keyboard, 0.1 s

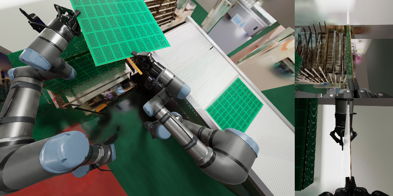R -8 343 309, -81 -4 59, 2 -100 -4, 4. L -292 342 505, 29 0 96, 0 -100 0, 3. Camera 674, 16 96 25, 99 -16 0

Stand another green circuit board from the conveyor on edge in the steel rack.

R> x1 L> x3
